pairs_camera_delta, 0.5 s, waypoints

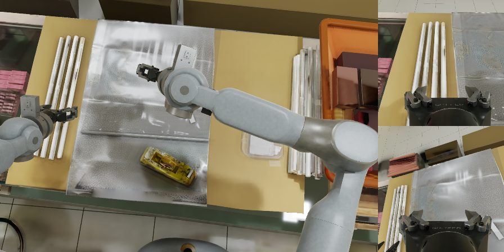R -92 -149 1045, -28 -24 93, 91 25 34, 90. L -401 -64 1179, 5 -32 95, 100 7 -3, 84. Camera 1155, 0 -33 -94

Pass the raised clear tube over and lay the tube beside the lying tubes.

R: position x=+0 y=+0 z=+0 | L: position x=+0 y=-10 z=-31 rotation rx=+0.0 ry=+0.2 rz=+0.5 grip=+6
